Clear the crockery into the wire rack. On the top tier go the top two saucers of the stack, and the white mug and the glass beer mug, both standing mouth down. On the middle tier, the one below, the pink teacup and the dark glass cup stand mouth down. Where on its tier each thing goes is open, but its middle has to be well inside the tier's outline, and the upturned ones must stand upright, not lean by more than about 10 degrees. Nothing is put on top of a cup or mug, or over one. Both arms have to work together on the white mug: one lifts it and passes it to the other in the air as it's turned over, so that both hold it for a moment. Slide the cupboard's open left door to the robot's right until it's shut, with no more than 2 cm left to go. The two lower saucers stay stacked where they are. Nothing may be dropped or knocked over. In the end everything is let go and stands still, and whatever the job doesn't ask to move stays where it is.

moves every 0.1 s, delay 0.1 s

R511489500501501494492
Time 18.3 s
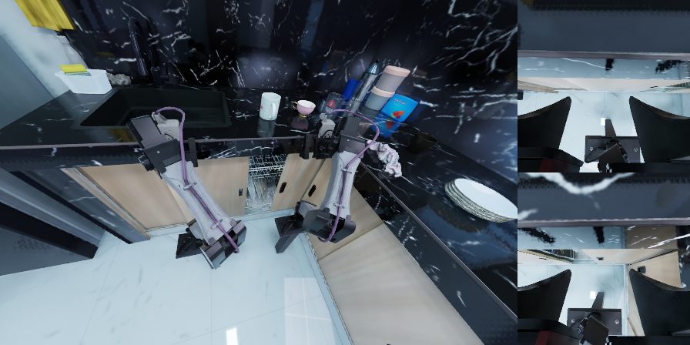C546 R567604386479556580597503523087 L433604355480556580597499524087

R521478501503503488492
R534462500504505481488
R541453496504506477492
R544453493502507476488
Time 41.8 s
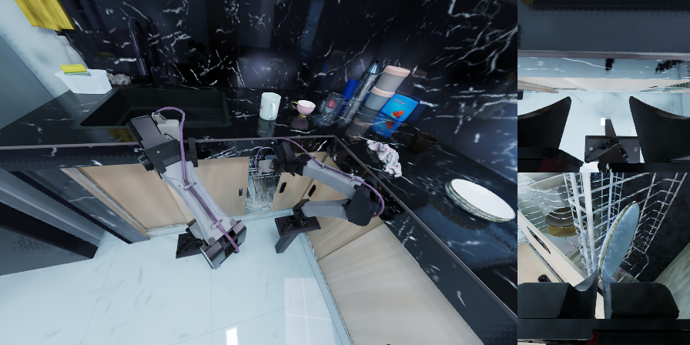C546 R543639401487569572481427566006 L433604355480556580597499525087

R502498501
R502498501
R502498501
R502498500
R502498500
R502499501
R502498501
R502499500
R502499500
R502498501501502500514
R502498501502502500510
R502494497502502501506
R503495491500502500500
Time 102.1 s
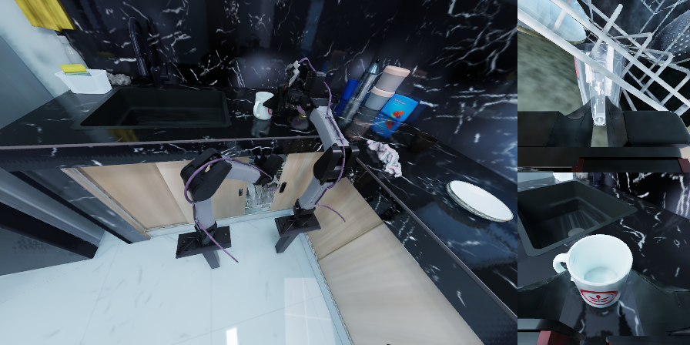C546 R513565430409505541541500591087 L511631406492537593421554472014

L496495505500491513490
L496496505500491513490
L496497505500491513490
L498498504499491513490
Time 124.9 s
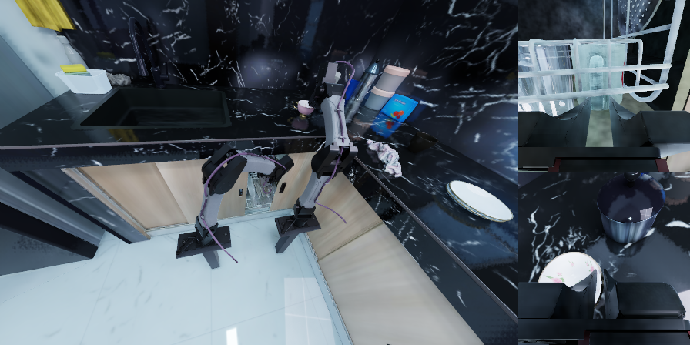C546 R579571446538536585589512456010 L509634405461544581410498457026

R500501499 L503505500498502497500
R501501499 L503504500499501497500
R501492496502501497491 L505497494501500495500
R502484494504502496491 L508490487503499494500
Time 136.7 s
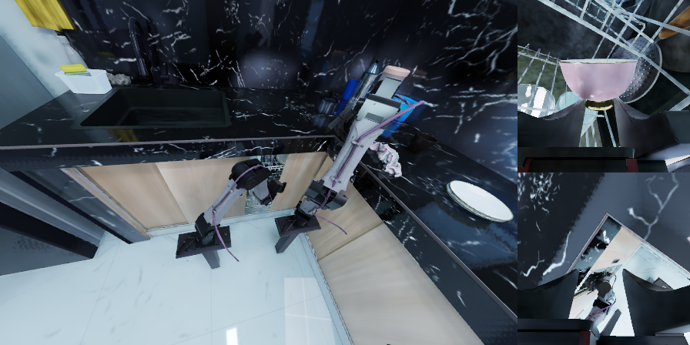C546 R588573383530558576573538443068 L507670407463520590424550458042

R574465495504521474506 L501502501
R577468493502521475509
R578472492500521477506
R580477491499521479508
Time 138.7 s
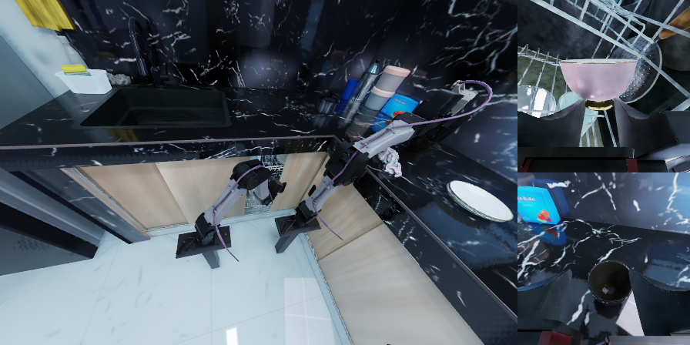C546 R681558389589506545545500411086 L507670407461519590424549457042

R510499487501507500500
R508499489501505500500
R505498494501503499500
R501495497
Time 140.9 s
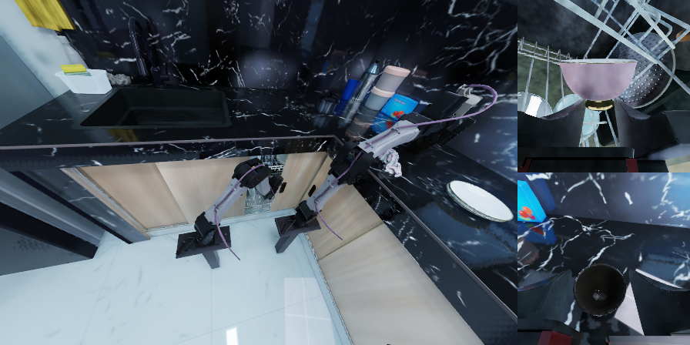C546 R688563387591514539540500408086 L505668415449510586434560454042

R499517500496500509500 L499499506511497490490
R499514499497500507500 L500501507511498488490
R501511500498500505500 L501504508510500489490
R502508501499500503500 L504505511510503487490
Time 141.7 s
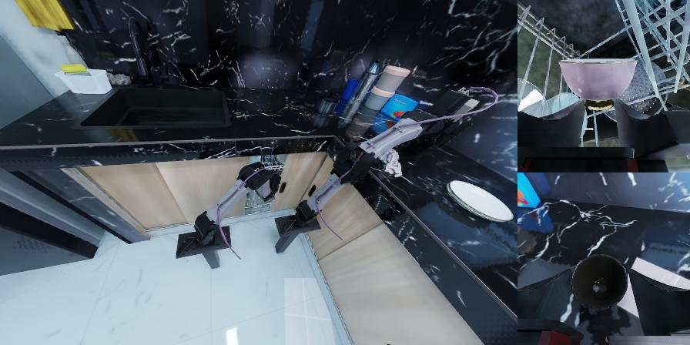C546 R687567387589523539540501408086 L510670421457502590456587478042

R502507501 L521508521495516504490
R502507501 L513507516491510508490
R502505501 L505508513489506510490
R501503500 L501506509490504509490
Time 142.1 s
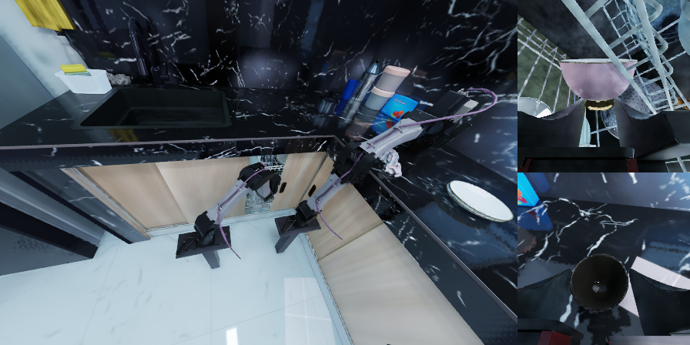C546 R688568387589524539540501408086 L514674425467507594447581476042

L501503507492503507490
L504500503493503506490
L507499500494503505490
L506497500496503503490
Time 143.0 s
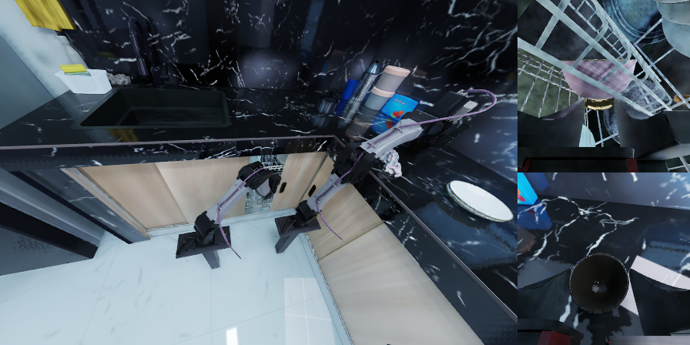C546 R688568387589524538540501408086 L513678427467515593438571467042

L503497500
L503497500
L502497500
L501497499
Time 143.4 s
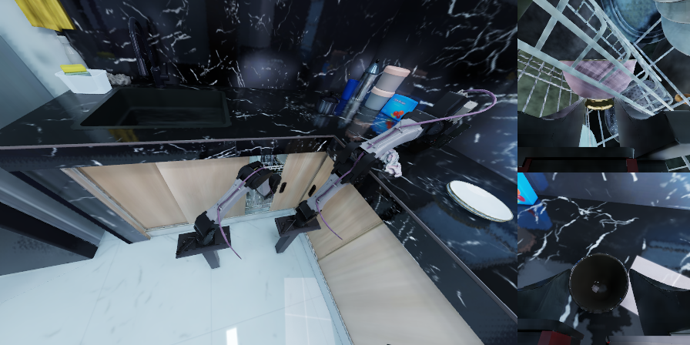C546 R688568387589524538539501408086 L514678427467515593437570466042

L501497499
L500497499
L500497499
L500498499
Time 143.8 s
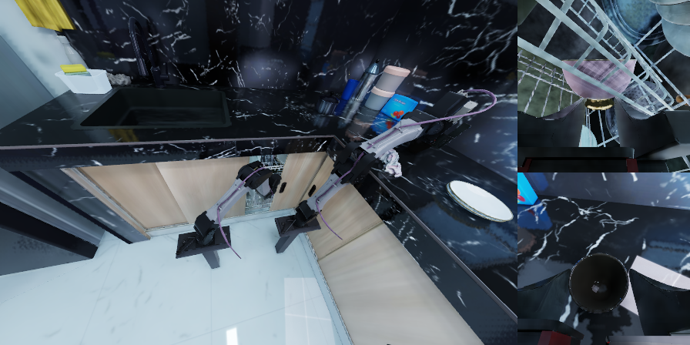C546 R688568387589524538539501408086 L514678427469516594436570467042

L500498499
L500498499
L500498499
L500498499
L500498499
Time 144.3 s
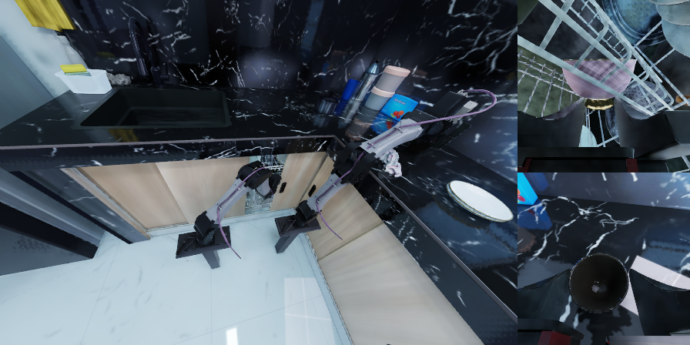C546 R688568387589524538539501408086 L514678427469516594437570467042

hold
hold
hold
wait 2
R499499500500500500460 L500499500500500500514
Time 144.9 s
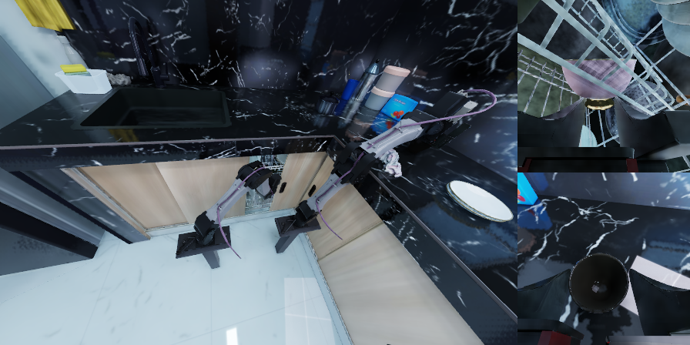C546 R688568387589524538540501408086 L514678427469516594437570467042

R500499500500500500460 L500499500500500500514
R500499500500500500460 L500499500500500500512
R500499500500500500460 L498503501
R500499500500500500460 L496506502
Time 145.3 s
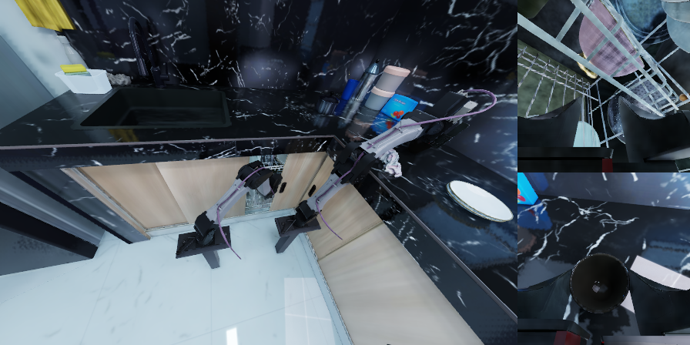C546 R688568387589525539540501408078 L515676426470515594437571468055

L496506502
R500500500 L495506501
L496506500499499502500
R499493499501500498490 L493503495501496501500
R497486499501500496490 L488500491502492501500
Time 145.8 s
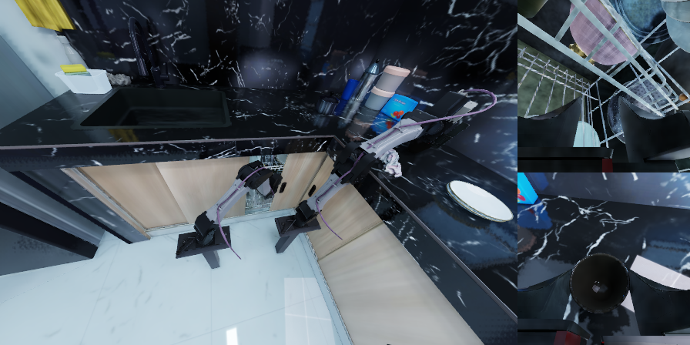C546 R687568387589525539540501408078 L515676426469515594437571468055

R488469496504500490490 L482497485504488500500
R480451494507499484490 L478495481507486499500
R458439494509497483490 L475492477511483495500
R436432494510494485490 L475492475512481493500
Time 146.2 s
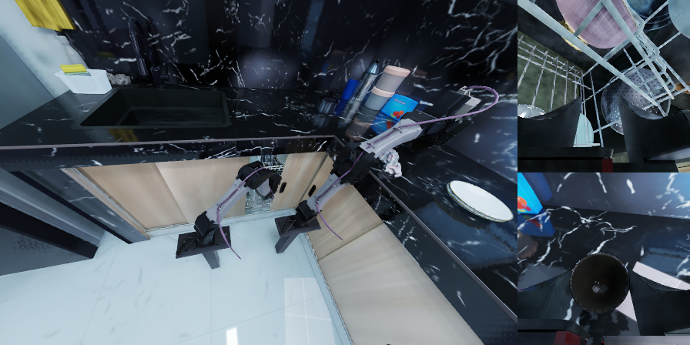C546 R687563387590517539540501408078 L510673423459509591444576467055

R420436496510491489490 L483502483502489502500
R412445502510488493490 L491510492491496511500
R410466506507485500490 L496514498484502516500
R414480508506484504490 L499510501484503516500
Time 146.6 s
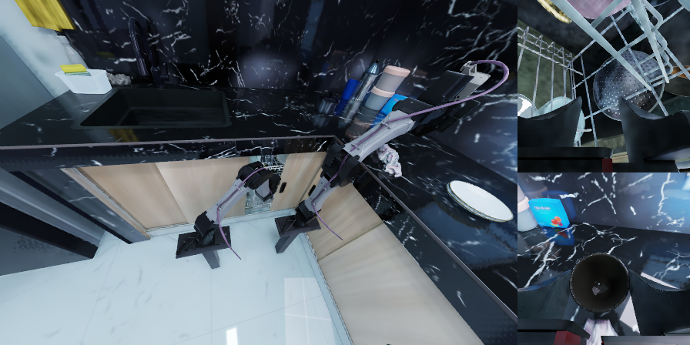C546 R664546384588505547547504412078 L505673418449507586445574462055

R417488508505484507490 L502502502487504512500
R415489507505483507490 L504499502487505510500
R413491504505483507490 L504500499487506510500
R412495501504483508490 L506500497488507508500
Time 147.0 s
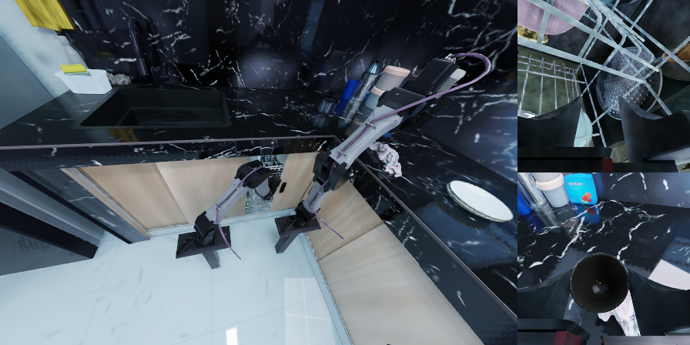C546 R639548386578518561559512420078 L504675417449513585432555451055

R417504498502483511490 L512499493488509507500
R424513498501483513490 L519498489488511506500
R431525499498483516490 L526491477488513500500
R433535500495482519490 L529487467487515495500
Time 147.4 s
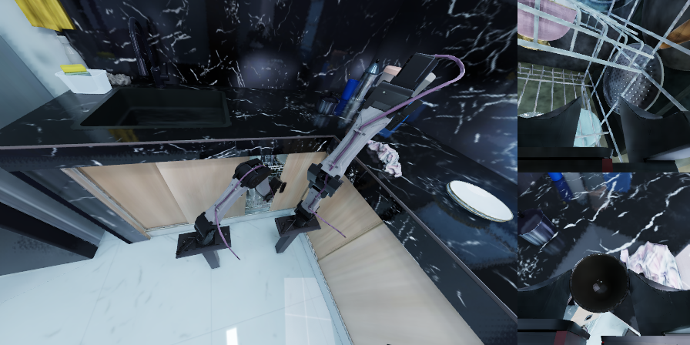C546 R609554386558533574572522434078 L507675413455523586421536450055

R437545499492483522490 L524482454492513482500
R441549499490484523490 L517482447496509471500
R444551496488485524490 L505483446498503467500
R445552493487486524490 L496482448499499467500
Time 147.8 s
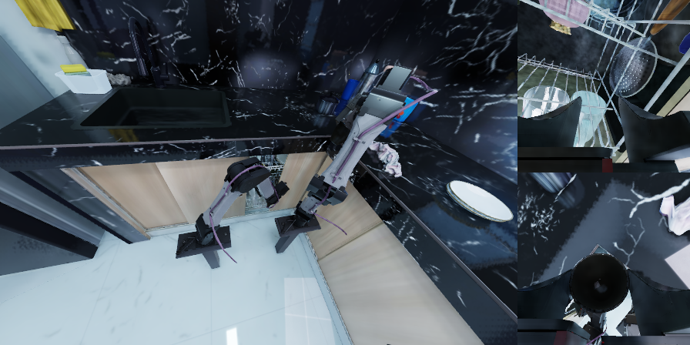C546 R589571384532556576577532444078 L513666396471536588421543456055

R445552488486488525490 L488477457501496471500
R444553485486489526490 L484473465503494476500
R444553481486491527490 L483470469505494480500
R443552479485492529490 L484467469506494482500
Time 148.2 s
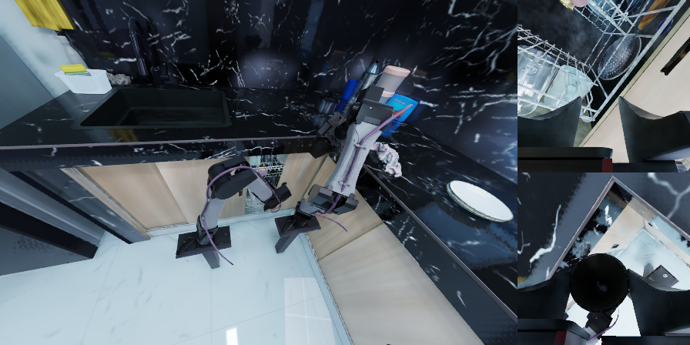C546 R572590380505575566574542447078 L508656382477541588434560454055

R444552477484495530490 L488466461508497484500
R445552476483497531490 L492466455511499485500
R448552476483500531490 L498469449512504486505
R451551477483503532490 L501472448513506486505
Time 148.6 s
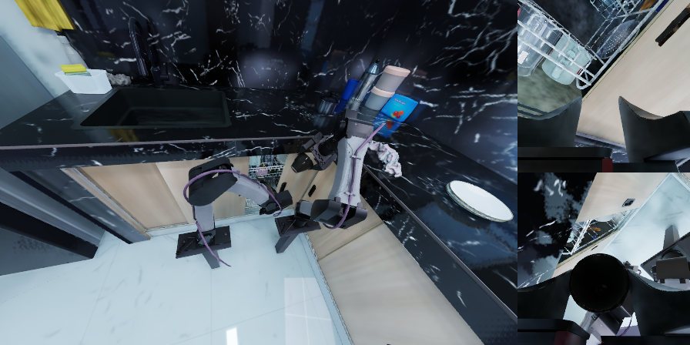C546 R556609372479584550563550441078 L506644367483538591438568460056

R454550480483506532490 L505468446514514492506
R455549483483508533490 L509463445515519497500
R457546489482510533490 L513463460515522503500
R458544493480510533490 L517468476514521505500
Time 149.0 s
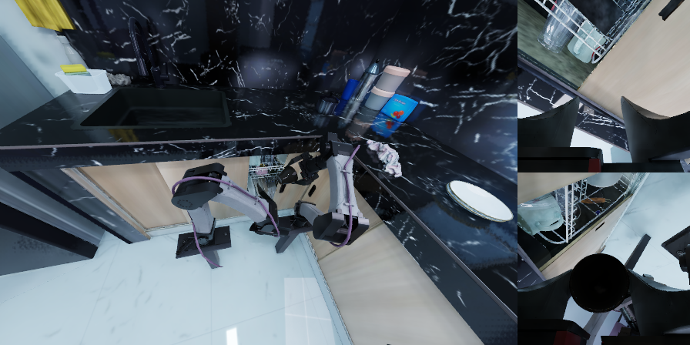C546 R544627367458582539543556429078 L507634349502527596427566483062

R459537497479509533490 L512479495511514507505
R459534498477509533490 L507491506508508513505
R460525495477507532490 L505499512506504515506
R461519490475506532490 L503502515504502514500
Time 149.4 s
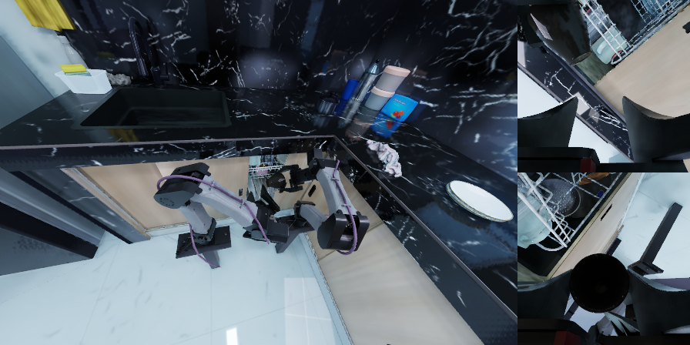C546 R533641369438573530520552417078 L511631348516521597434575495068

R462509488474503531490 L501502515503500512500
R463503487473500530490 L500502514502500510500
R467496491479497525490 L501503510501500507500
R472495493483494521490 L500503505501500505500
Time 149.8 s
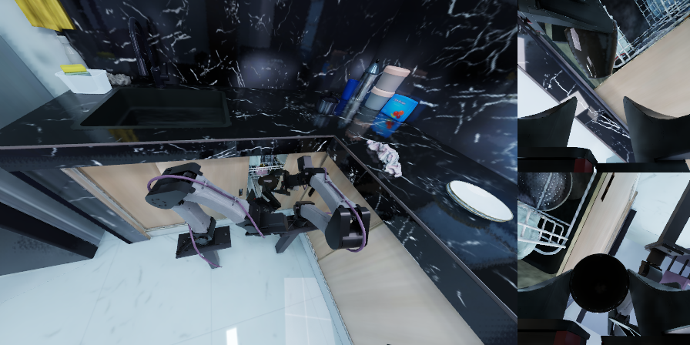C546 R524644369423560521508542410078 L512631352516519597435576496069

R482495492488495514490 L500503503500500506500
R490498489490496509490 L500504502500500505500
R494499488494497506490 L500504502500499504500
R495499489496497505490 L500504502500499504500
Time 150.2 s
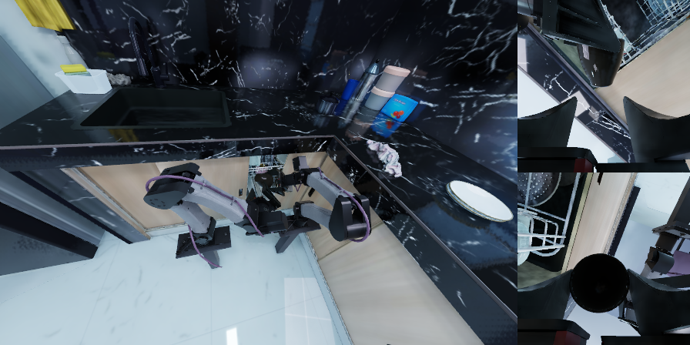C546 R519643370416553514505532405078 L512630352516518597434575497069

R496500490497497504490 L500503502500499504500
R496501490498496504490 L501503502500500504500
R497500492499497503490 L501503501
R498499495500498502490 L501502501
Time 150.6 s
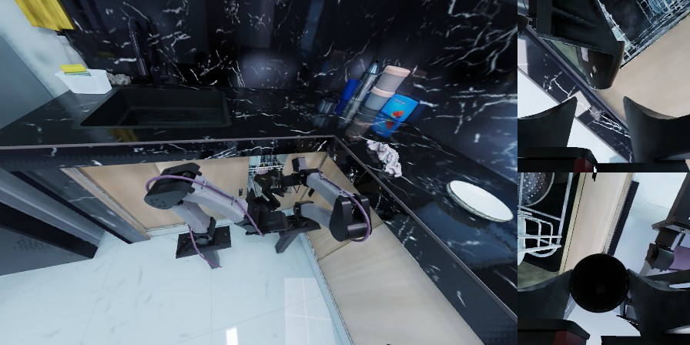C546 R518644368415551511506530405078 L511631353515519597433574496069

R499499497 L501502500
hold
hold
hold
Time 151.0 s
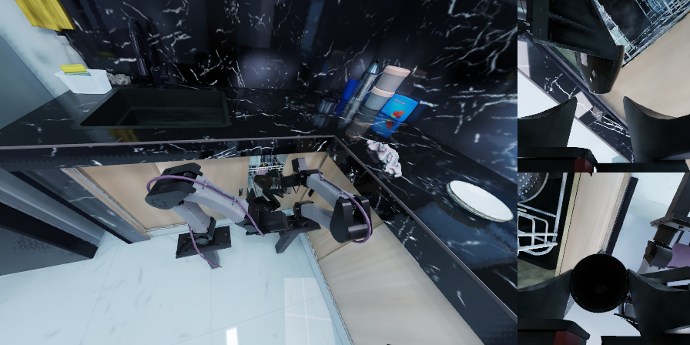C546 R518643368414550510506530405078 L512631353515519597431573497069

hold
L499501504499501502500
L498502508498502505500
L497501511498502505500
L498498512498502503500
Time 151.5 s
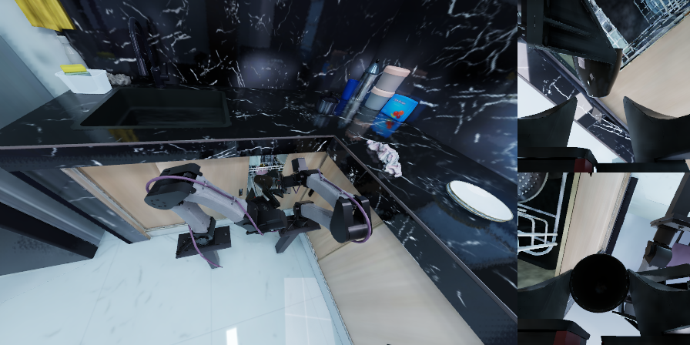C546 R518643368414550510506530405078 L512632354515520597431572496069

L499497512498503502500
L500497512498503502500
L501498513499503502500
L503499514500502501500
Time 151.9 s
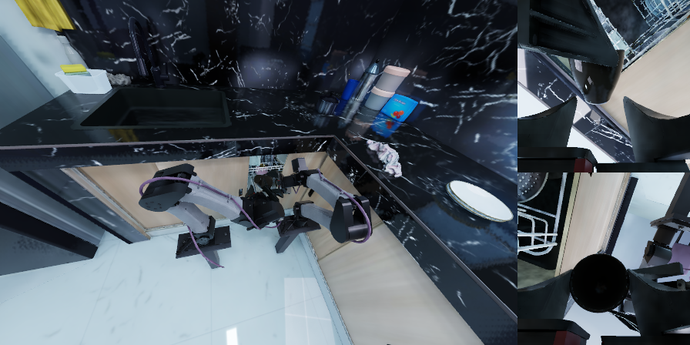C546 R518643368414550510506530405078 L511632360516521596433574495069

L503500512500501500500
L503501511500501500500
L503502506
L502503503
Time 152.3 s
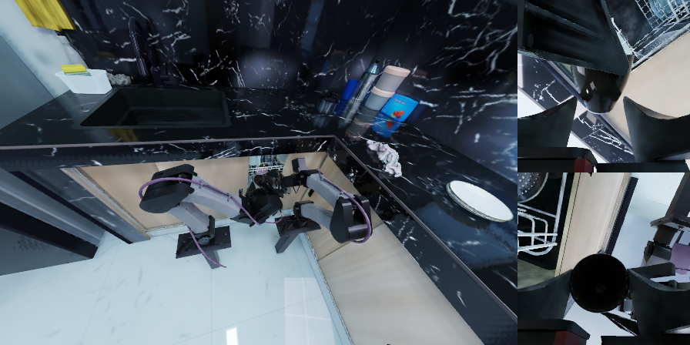C546 R518643368414550510506530405078 L512631363516520597435576495069

L502502501
L501502500
L501502500
hold
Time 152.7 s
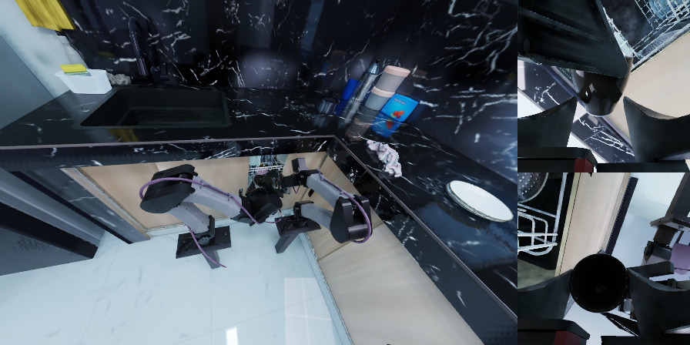C546 R518643368414550510506530405078 L512632363517521596434575495069

hold
hold
hold
hold
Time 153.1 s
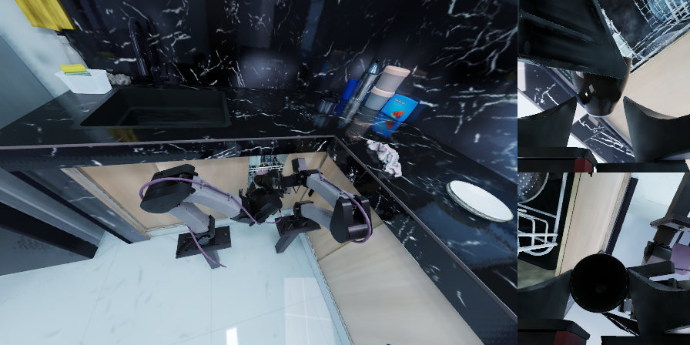C546 R518643368414550510506530405078 L512632363517521596434575496069

L500500500500500499460
L500500500500500499460
L500500500500500500460
L500500500500500500460
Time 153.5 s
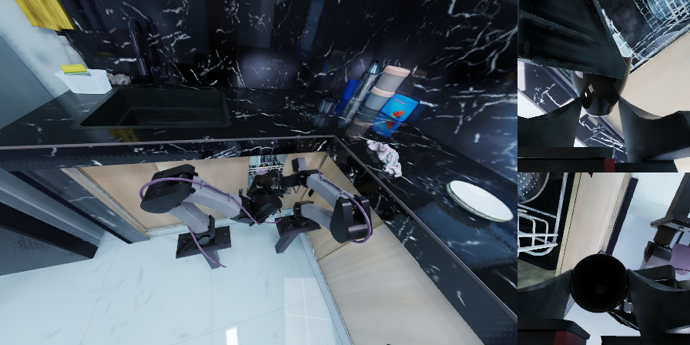C546 R518643368414550510506530405078 L512632364517521596434575496054

L500500500500500500460
hold
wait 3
R500499500502499501514
R500498501504498501509
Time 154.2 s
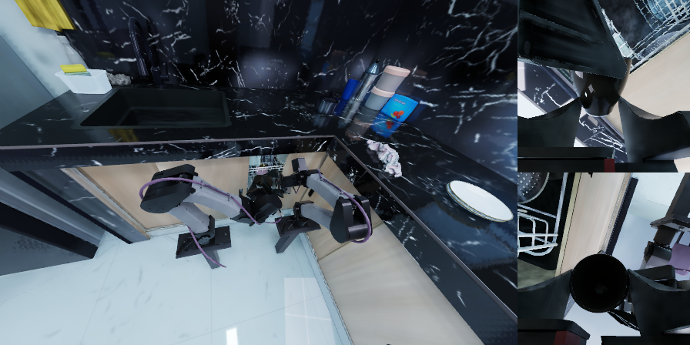C546 R518643368414550510506530405078 L512632364517521596434575496054

R505497502506497501508
R510498503508497500500 L499498500
R517499504510497499500 L498497500
R521496506512497499500 L498497500
